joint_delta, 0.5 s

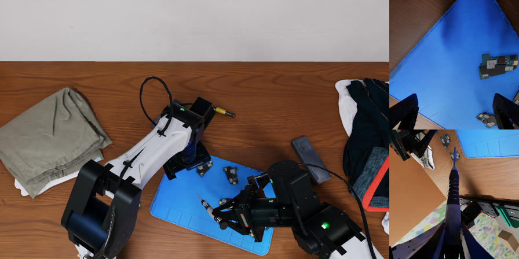R joints 31 57 38 -29 -44 87, 164 -16 189, 7 84 -53, -59 -39 -71, 15. L joints -30 114 87 -66 1 -58, 314 65 79, -3 1 -100, 47 -88 -2, 75. Camera 23 35 837, 48 1 -88, 1 -100 0

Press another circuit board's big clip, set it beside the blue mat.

R500500500500500500485 L455628635500500335501
